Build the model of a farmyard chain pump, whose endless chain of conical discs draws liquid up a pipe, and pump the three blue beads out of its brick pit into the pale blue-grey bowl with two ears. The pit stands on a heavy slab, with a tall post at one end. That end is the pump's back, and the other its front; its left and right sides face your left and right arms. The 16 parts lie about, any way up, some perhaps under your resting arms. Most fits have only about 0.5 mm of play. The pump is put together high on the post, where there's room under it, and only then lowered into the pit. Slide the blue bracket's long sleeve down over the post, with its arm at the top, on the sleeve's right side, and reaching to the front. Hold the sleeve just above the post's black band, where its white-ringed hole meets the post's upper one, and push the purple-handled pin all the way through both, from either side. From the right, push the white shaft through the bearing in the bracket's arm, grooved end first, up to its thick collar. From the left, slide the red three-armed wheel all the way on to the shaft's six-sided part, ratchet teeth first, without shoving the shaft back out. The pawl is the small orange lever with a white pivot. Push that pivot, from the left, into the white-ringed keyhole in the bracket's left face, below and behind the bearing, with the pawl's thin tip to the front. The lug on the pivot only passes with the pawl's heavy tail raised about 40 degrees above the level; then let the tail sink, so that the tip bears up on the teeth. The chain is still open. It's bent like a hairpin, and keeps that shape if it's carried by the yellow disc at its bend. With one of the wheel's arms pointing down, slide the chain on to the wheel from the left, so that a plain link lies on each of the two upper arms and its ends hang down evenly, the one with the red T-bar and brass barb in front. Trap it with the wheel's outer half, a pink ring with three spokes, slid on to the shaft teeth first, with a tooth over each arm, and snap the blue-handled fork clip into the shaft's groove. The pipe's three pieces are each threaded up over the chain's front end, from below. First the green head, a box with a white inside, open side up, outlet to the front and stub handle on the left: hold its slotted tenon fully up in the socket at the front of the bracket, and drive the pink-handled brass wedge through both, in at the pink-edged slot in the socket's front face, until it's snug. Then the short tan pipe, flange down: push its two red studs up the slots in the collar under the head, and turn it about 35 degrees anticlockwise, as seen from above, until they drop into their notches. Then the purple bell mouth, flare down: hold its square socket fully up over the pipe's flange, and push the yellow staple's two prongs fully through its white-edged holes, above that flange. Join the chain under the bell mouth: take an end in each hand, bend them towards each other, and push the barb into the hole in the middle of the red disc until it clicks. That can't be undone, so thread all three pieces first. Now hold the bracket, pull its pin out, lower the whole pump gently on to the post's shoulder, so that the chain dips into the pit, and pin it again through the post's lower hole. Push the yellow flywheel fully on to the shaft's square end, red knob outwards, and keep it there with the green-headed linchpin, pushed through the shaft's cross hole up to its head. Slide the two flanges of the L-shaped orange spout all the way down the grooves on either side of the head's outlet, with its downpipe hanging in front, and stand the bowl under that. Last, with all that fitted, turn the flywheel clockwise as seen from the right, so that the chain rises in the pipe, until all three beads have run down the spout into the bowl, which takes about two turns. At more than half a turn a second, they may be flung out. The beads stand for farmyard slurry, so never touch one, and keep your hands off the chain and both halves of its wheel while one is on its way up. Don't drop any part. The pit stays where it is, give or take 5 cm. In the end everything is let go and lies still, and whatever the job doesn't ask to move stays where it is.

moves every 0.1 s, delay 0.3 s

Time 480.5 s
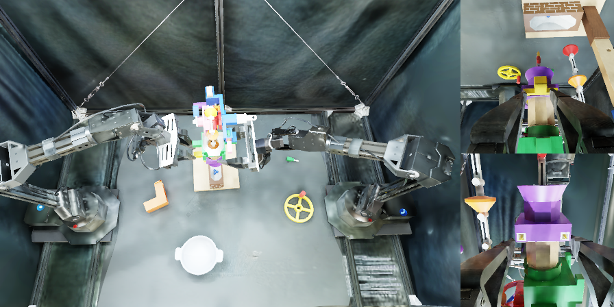C565 R491695344403523498502501400060 L477692343549587506491498600025

R511508499 L493486503
R510508499 L493486503
R507510499 L494491502
R505510499 L496492503
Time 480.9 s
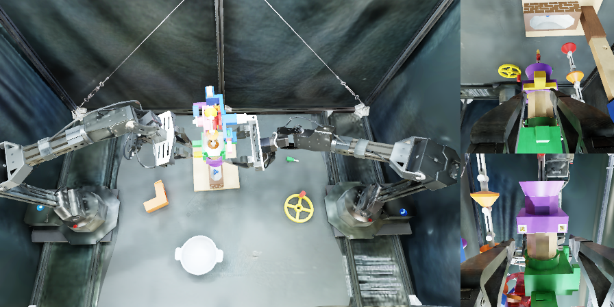C565 R494694344403523498502501400060 L475689342549587506491498600025

R503511499 L497494503
R503511499 L497494503
R503510499 L497494503
R503510499 L497494503
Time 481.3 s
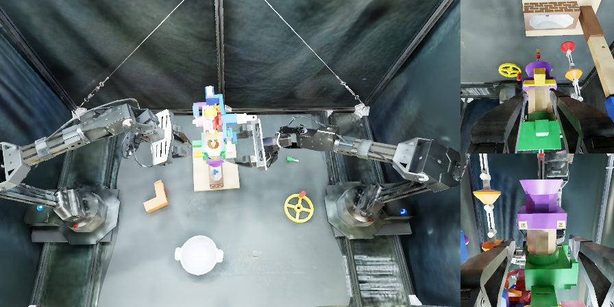C565 R496694344403523498502501400060 L475687342549587506491498600025

R502508499 L498497502
R501505500 L499498501
R500503500
R500503500
hold
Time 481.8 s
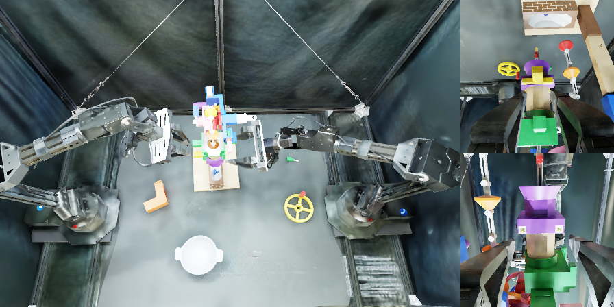C565 R496695344403524498502500400060 L474686343550587506490498600025

hold
hold
R499502499
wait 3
L492499513501500495500
L484498525501501491500
L477498535501500488500
L483501524500499492500
R502510501500501504489 L485504523499499490506
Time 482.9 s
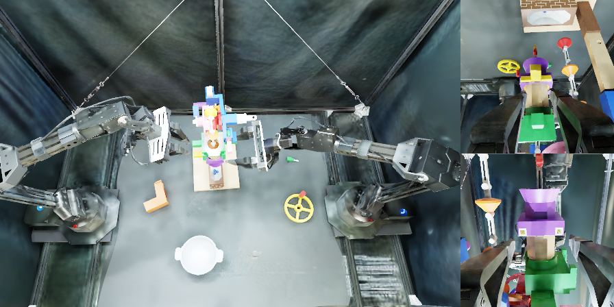C565 R496696344403524498502500400060 L474685343552585506492498600025

R505523500500501507489 L485506524500501486506
R505523500499501508493 L484507527500499486500
R506527502498501510486 L486510528499498484500
R508532503498502512487 L489514526499500481500
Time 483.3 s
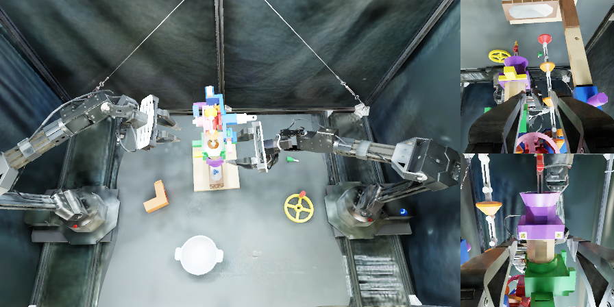C565 R497699344403522498502501400053 L466683355564576508493496600029

R509536503498502513481 L494520525499500478507
R509537503498502514487 L498524523499499477507
R507522502498502509493 L507531513498500477507
R505508501499501505500 L512536507497500477500
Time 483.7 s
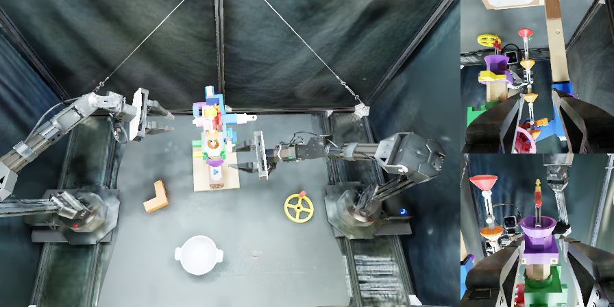C565 R499710343401511498502501400035 L459686365579560510493493600032

R502499501 L518538500496499479505
L521539496495498480500
R501498501 L519533494495499485500
R501498500 L521532487495500487500
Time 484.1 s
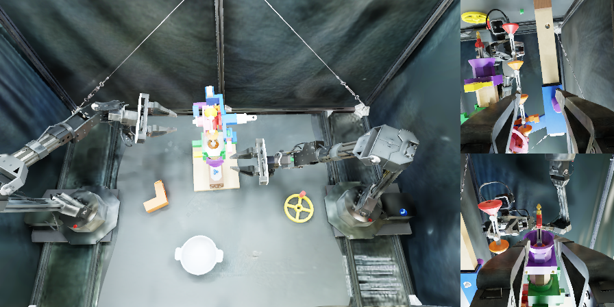C565 R501717344400502500500499400025 L460693370592539510494490599040

L522532484496501487500
L523533482497501487500
L517525485497501490500
L514521486496501493506
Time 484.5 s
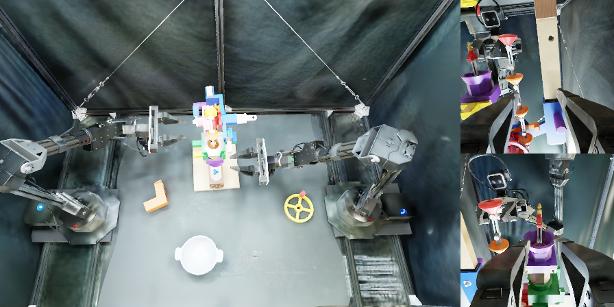C565 R501717344400501500500499400025 L467706369598517511490491599043

L512519487497501494506
L511518486498501495500
L510516486498501495500
L508514488498501496500
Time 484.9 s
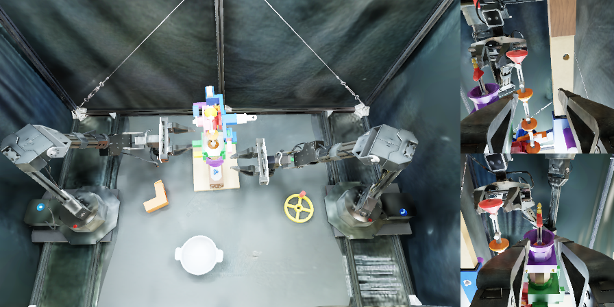C565 R501717344400501500500499400025 L472713367599507511490492599045

L505512489498501497500
L504509490498501498500
L505509490498501498500
L505509490499501498500
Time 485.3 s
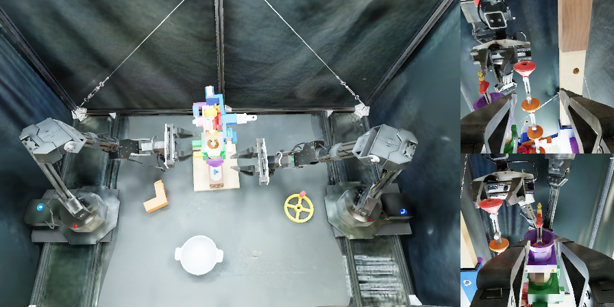C565 R501717344400501500500499400025 L476718364599500511490492599048

L505508489499501498500
L503505491
L502504493
L501503494
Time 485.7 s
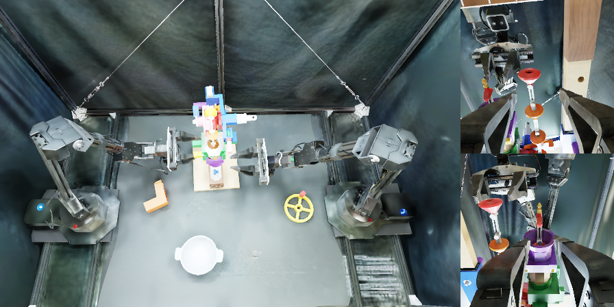C565 R501717344400501500500499400025 L478721363599498511489493599048

L500502494
L500501494
L500502494
L500501495
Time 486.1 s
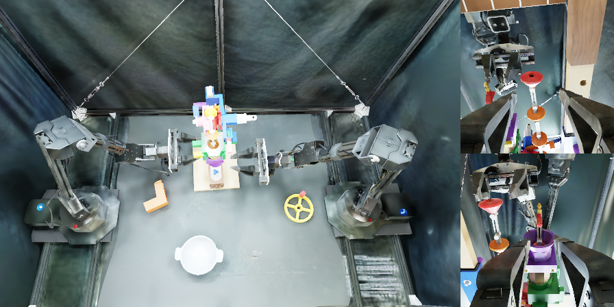C565 R501717344400501500500499400025 L478722363599498511489493599048

L499501497
L499502497
L499502498
L500501498
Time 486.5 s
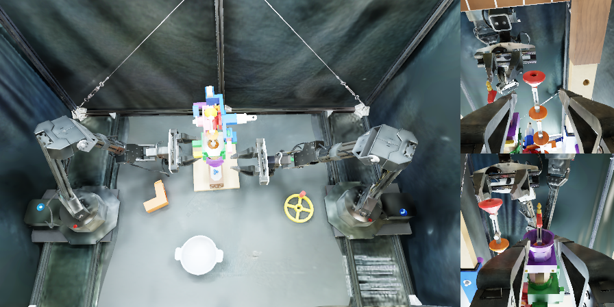C565 R501717344400501500500499400025 L479721362599497510490493599048

L500501500
hold
hold
hold
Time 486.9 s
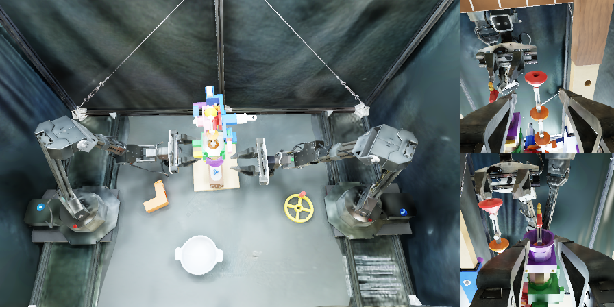C565 R501717344400501500500499400025 L479722361599497510490494599048

hold
R492498500 L508499501
R484498499 L515500500
R485499499 L514499500
R484497496 L514498502
R484497498500499501500 L514497504
R483497497 L515497503500499501500
R486497497 L512497503
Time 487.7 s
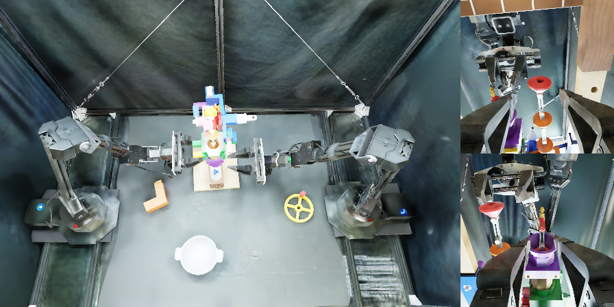C565 R498718345400502501499499400025 L482722360600498510490494599048

R488497497 L510496503
R489496497499499501500 L509496503
R488497497 L510496503
R488497497 L510497502
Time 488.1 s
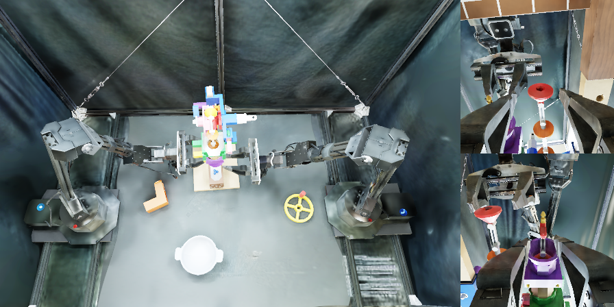C565 R494718345400501500500499400025 L486723361599499510490493599048

R489496497 L510497503
R491496496 L507496504
R494496497 L504497503
R495496497 L502496503
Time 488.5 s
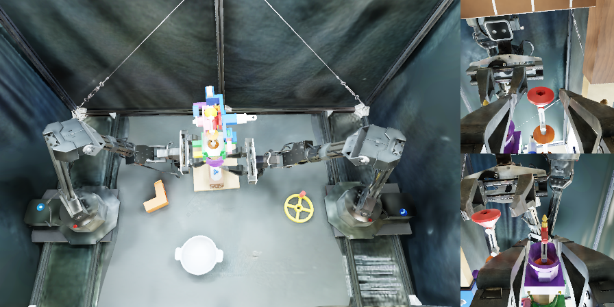C565 R491718345400501500500499400025 L488723361599499510490493599048

R496495497 L502497503
R496496497 L502497502
R496496497 L503496502
R497497498 L502496502
R498498498 L501497501
hold
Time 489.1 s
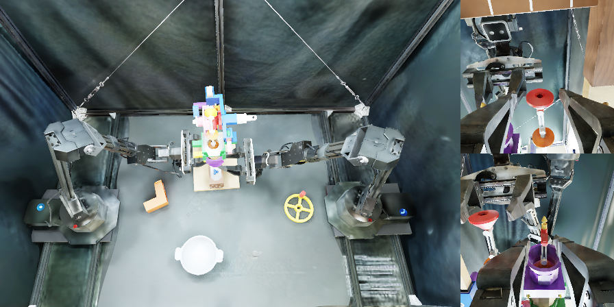C565 R490718344400501500500499400025 L489722361599499510490493599048

hold
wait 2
R500500500500500501475 L500499500500500500471
R500500500500500500475 L500499501500500500471
R500500500500500500488 L500499500500500500483
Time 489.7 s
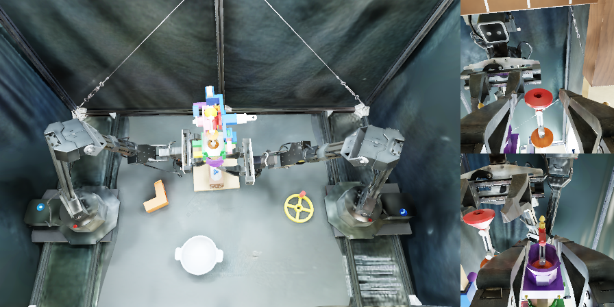C565 R490717344400501499501498400025 L490722362599499511489494599048

R500500500500500500494 L500499500501500500491
R500499500501500500494 L500499501500500499491
R500500499501499500494 L500499500500500500491
hold
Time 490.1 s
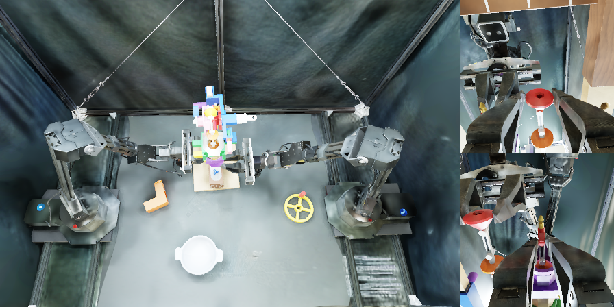C565 R490717344400500499500498400007 L490722362599499511489494599030

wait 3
R500499502507500502494 L500499500493499499490
R500500503513499503494 L500499498486499499490
R500500504517499504494 L500500498481498499490
R499499505518499504494 L501499495480498499490
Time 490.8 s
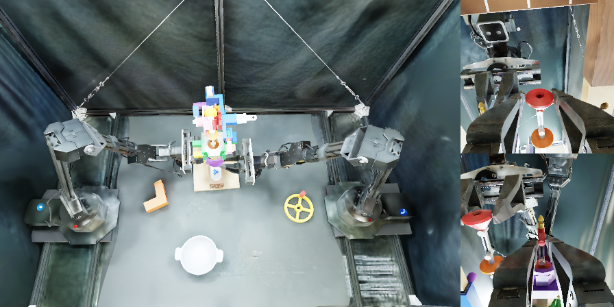C565 R490717343400500499501500400007 L490722362599499511489495599029

R499499505518499503494 L500499495480498500490
R499499504519500502494 L500500494480499500490
R500500503519500501494 L500500494480500500490
R500500503519500502494 L500500494480500499490
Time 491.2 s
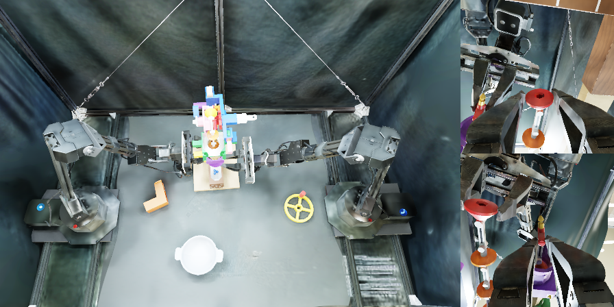C565 R490717344400496497502520402007 L490722363599500513487517598029

R499499503519500502494 L500499494480500499490
R499499504519501502494 L500498494479500499490
R499499503519501502494 L500498494479500499490
R499500503519500501494 L499497494480501499490
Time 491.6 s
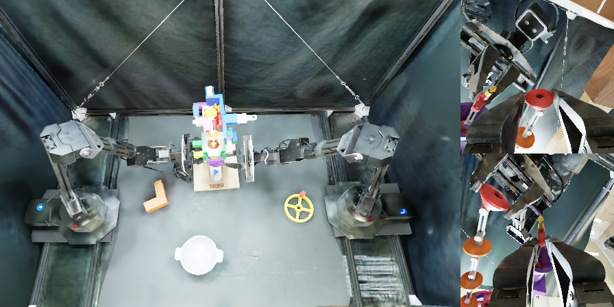C565 R490717345400495495502543410007 L490722363599501514487541590029

R499498504518500501494 L499498494480501499490
R499498505519501501494 L499498495480501499490
R499499504519501501494 L499498496479500499490
R499498504519501502494 L499497495479500499490
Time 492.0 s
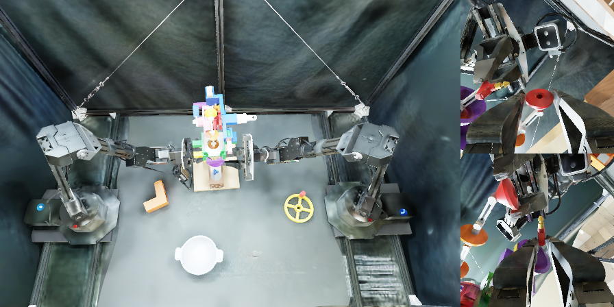C565 R490717346400494494501562422007 L490722363599503514488563577029

R500497504520501502494 L499497495479501499490
R500497504520501502494 L499496496479501499490
R500498504519501501494 L499496496480501499490
R500498505519501501494 L499495497480500499490
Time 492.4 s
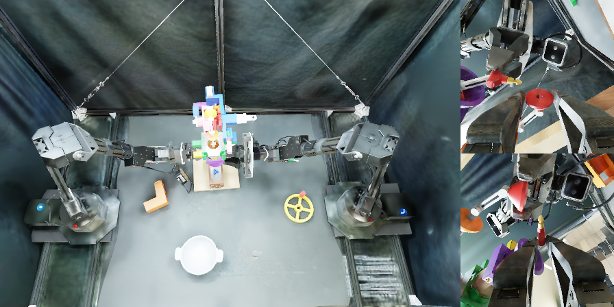C565 R490717346400494492500579438007 L490721363599503513490580559029

R500496505520500502494 L500494498480500499490
R500494505520500502494 L499494497479500499490
R500496505520501502494 L500493498480501499490
R500495505520501502494 L500494498480501499490
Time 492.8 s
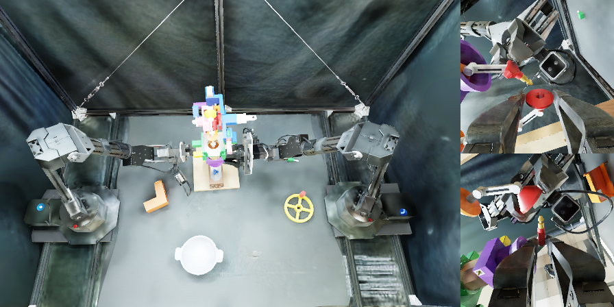C565 R489718347401494491499590456007 L490720362599504512492592539029

R500495505520501502494 L500493500480500499490
R500494505520501502494 L500491502480500498490
R501494504513501502494 L500493502487500499490
R501495503507501501494 L500496502495500499490
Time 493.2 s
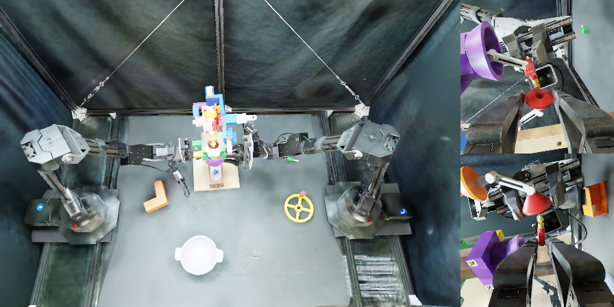C565 R489718348401494489496598481007 L490718361599505510494599512029

R500493502503501501494 L500498502
R500494502 L500499502
R501495502 L500498502
R501494501 L500499502
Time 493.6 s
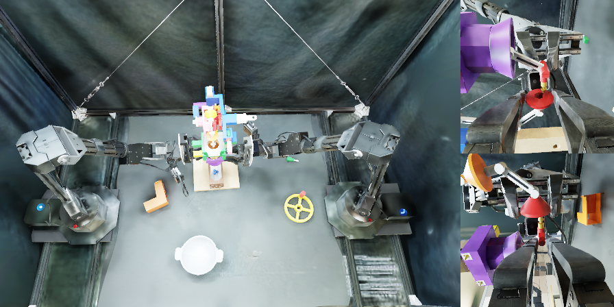C565 R489718348401495488496600493007 L490717361599505509495600498029

R501495501 L500499502
R501496502
L500499502
R500498501
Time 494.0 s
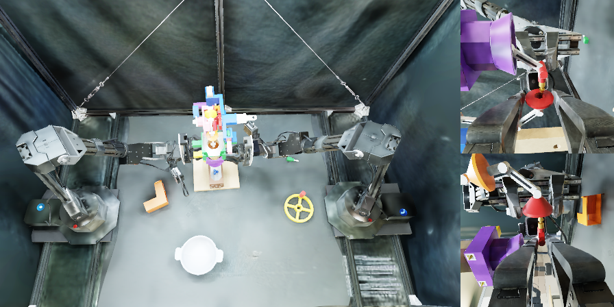C565 R489717348401495488495600495007 L490717361599505509495600498029

hold
hold
hold
L500500500
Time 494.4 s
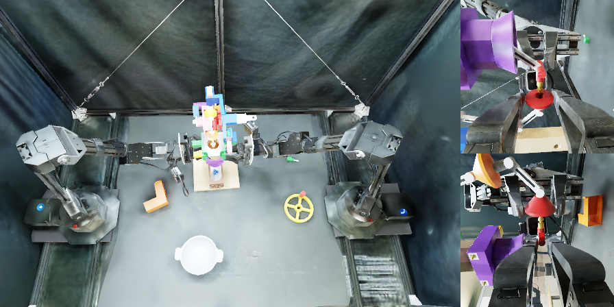C565 R489717349401494488495600495007 L490717361599505509495600498029

R499500500 L500502500
hold
hold
L500502499
L500502499
hold
L500502499
hold
L500502499
L500502499
hold
hold
L500502499
L500501498
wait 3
L500501497
L500501494
L501500492
R500502499 L501499491
R500502499 L501498491
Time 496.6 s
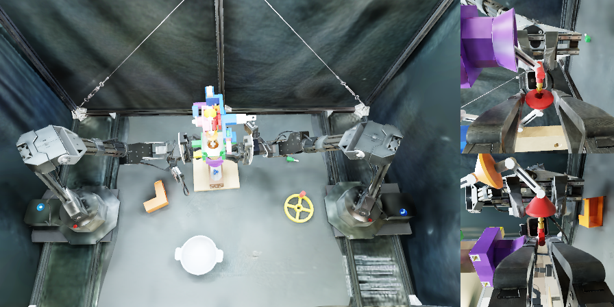C565 R489716349401494489495600495007 L490717362599504510496600498029

L501498490
L501497488
L501497486
R501500502 L502497485
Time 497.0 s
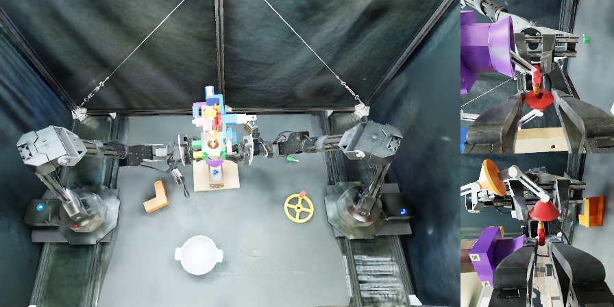C565 R489716349401494489495600495007 L490718360599505511496600497029

R501500502 L502497484
R501500503 L502497485
R501501503 L502497486501503500490
R501500504 L503497486501503500490
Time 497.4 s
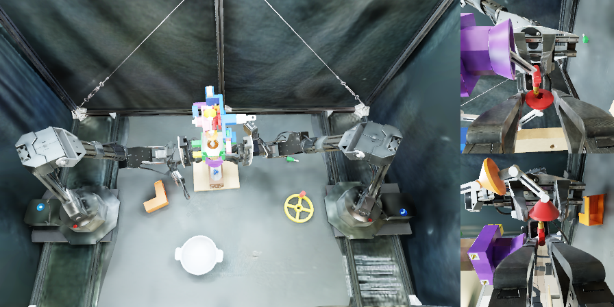C565 R489716348401494488495600495007 L489718359599505513496600497029

R501500504 L502497487501503500490
R501501503 L503498487501503500490
R501501503 L502498487500504500490
R501500503 L502499488500504500490
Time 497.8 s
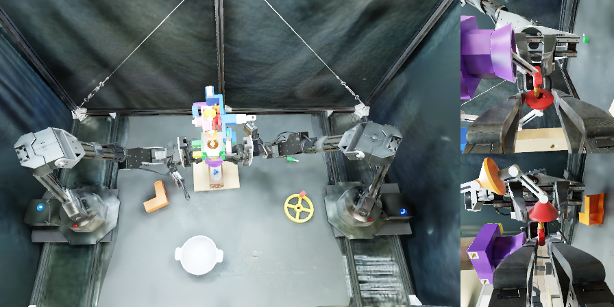C565 R489716348401494488495600495007 L489717359599505513496600497029

R501500502 L502500493
L501501497
L501501497
L501500498
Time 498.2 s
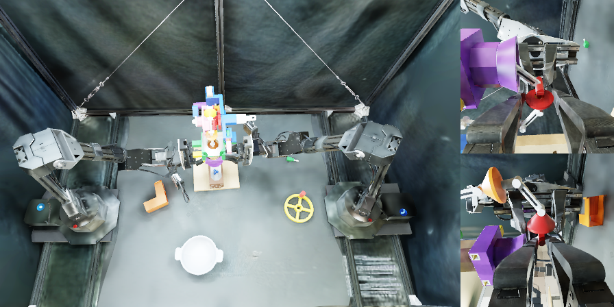C565 R489716348401494488495600495007 L490717356599504511496600497029

L501500497
hold
hold
hold
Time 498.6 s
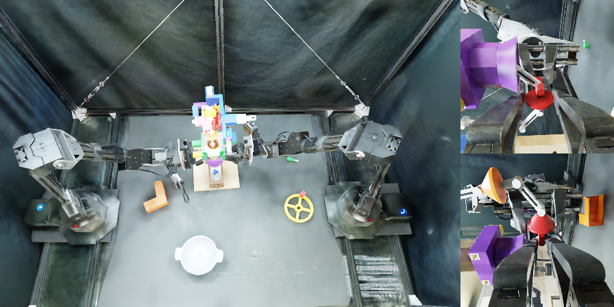C565 R489716348401494488495600495007 L490717356599504511496600497029

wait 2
L500501502
L500500505
L500500506
R500501502 L500500509
L500501512
R500501502 L500500512
L500500512
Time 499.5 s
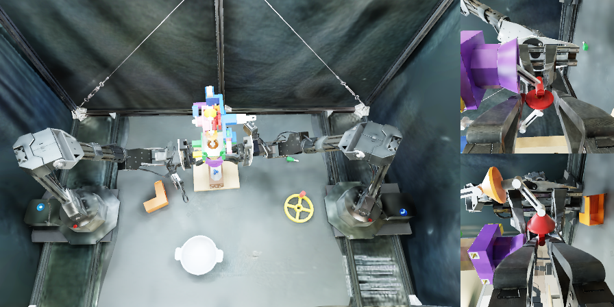C565 R489716348401494488495600495007 L490717356600505509496600497029

L500500511
L499501511500497500490
L499500511500497500490
L500500511
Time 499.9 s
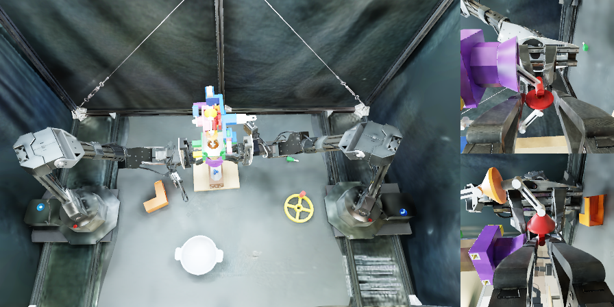C565 R489716348401494488495600495007 L490717356600505508496600497029

L500500510
L499500510
L499501509
L499500510
L499500508
R500500497 L499500506
R500500498 L499500506
R499500497 L499500505
R499500497 L499500504
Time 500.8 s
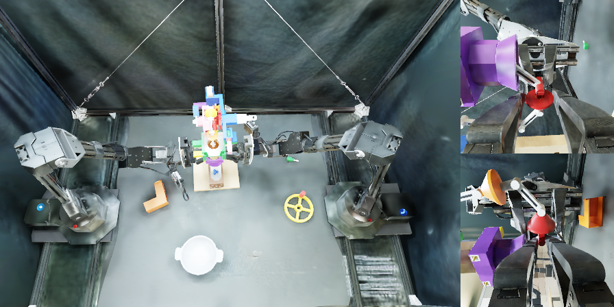C565 R489716349401494489495600495007 L490717357600505508496600497029

R499500497 L499500503
R499500497 L499500502
R499500497 L499500502
R499501497
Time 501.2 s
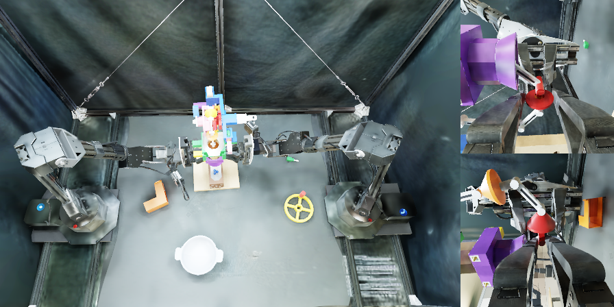C565 R489716350401494489495600495007 L490717358600505509496600497029

R500500498 L499500502
R499500497 L499500502
R500500497
R499500497
hold
R500500498
R500500498
R500500499500500500514 L499500501500500500514
R500499500500500501507 L500499501500500500508
hold
R502500507 L502498495
R510502508 L494499493
R517501509 L487498494
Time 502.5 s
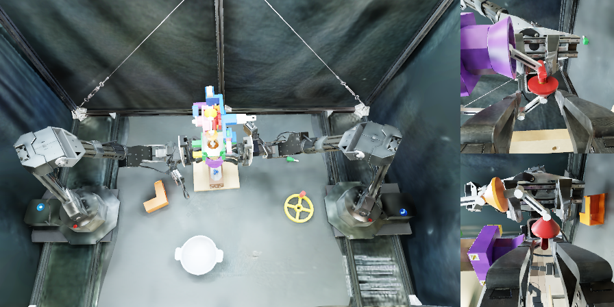C565 R489716348401494488494600495015 L490717359599505510495600497038

R517501510 L487498495
R518500513500503499500 L486497498
R519499512500503499500 L485497497
R519499512500504500500 L485497497
